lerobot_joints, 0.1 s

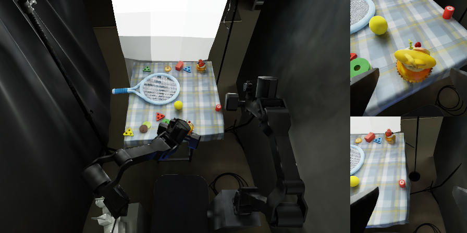R joints -1 70 74 -44 -1 1, 352 -254 284, 76 1 -64, -2 -100 -3, 86. L joints -48 91 45 4 -19 -16, 319 -15 90, 72 -30 -62, -39 -92 -1, 86. Camera -132 23 927, 53 0 -85, -1 -100 0
{"right_j1.pos": -1.0, "right_j2.pos": 69.9, "right_j3.pos": 74.1, "right_j4.pos": -44.5, "right_j5.pos": -1.1, "right_j6.pos": 1.4, "right_grip.pos": 100, "left_j1.pos": -47.7, "left_j2.pos": 91.0, "left_j3.pos": 45.2, "left_j4.pos": 4.4, "left_j5.pos": -19.2, "left_j6.pos": -15.9, "left_grip.pos": 100}

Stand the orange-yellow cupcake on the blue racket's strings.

{"right_j1.pos": -1.0, "right_j2.pos": 69.9, "right_j3.pos": 74.1, "right_j4.pos": -44.5, "right_j5.pos": -1.1, "right_j6.pos": 1.4, "right_grip.pos": 100, "left_j1.pos": -47.5, "left_j2.pos": 92.1, "left_j3.pos": 45.2, "left_j4.pos": 5.6, "left_j5.pos": -19.0, "left_j6.pos": -16.0, "left_grip.pos": 100}
